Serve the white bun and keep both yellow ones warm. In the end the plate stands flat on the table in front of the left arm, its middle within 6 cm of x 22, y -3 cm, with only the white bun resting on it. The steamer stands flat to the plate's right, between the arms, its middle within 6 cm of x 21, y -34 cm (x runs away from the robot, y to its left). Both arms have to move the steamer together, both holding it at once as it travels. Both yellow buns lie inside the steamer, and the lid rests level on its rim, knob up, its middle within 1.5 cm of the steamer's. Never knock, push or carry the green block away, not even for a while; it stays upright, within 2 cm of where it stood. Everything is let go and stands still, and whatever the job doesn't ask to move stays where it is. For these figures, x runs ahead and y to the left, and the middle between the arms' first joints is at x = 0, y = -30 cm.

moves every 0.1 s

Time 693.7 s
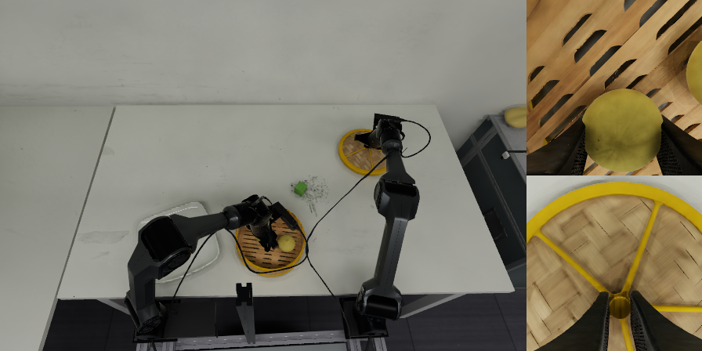C558 R607736432508590544598499482014 L505739343508599508561501421044

L499499496
L499499496
L499499496
L499499496
L499499496
L499499496
L499499496
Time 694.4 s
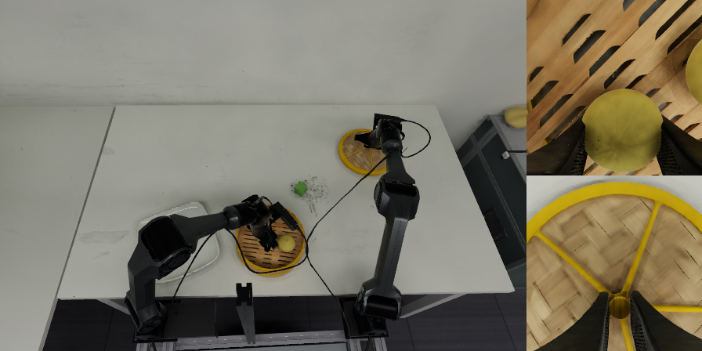C558 R607736432508590544598499482014 L505739343508599508561501420044

L498499497
L499499497
L499499498
L499499498
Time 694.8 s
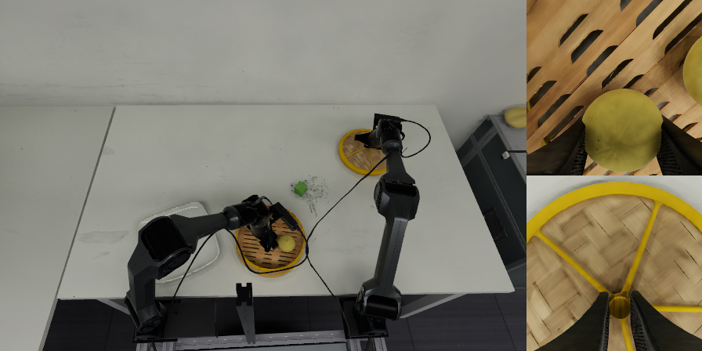C558 R607736432508590544598499482014 L505739342508599507560501420044

hold
hold
hold
hold
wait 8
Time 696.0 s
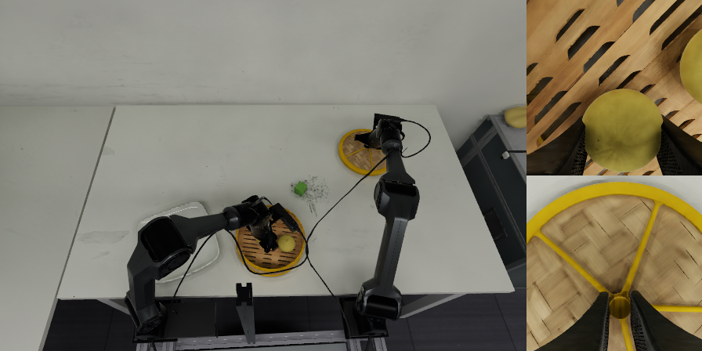C558 R607736432508590544598499482014 L505739342508599507560501420044

R498489496 L500500502500500500522
R496478492 L500500502500500500522
R491468483500498500490 L499485500501500500512
R486458476500496500490 L498470499
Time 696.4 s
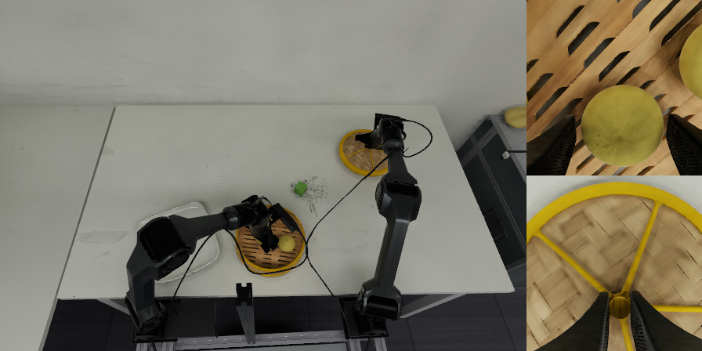C558 R606732429508590543599499483014 L504737341507600506560501420064

R477460465500491500490 L488454491504500495500
R471467456500487500490 L480444484508501490500
R463476446500483501490 L468456472513502483500
R459480442502481501490 L461471465516502479500
